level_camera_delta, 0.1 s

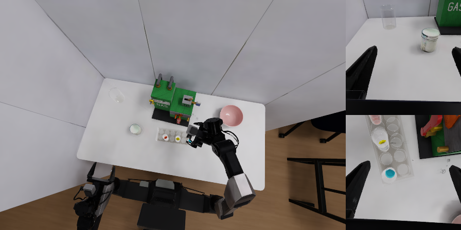R 102 753 116, -50 80 33, 41 -11 91, 98. L -359 787 -55, 18 2 98, 98 2 -18, 98. Camera 952, 0 96 27, 100 0 0

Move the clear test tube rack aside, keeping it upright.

R477524503494490499500
